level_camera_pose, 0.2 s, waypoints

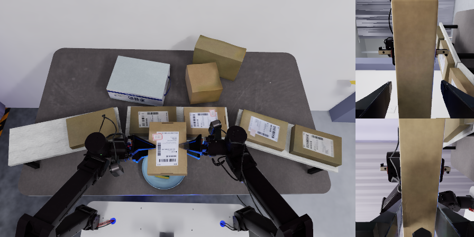R 47 758 242, -100 3 -1, 3 100 0, 31. L -51 764 238, 100 -2 0, 2 100 -1, 59. Camera 1041, 4 91 42, 100 -4 0
R512690311400503499503600500031 L487691310600498500502600499059

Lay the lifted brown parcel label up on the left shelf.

R512690311400503499503600500020 L488690310600497500503600500020
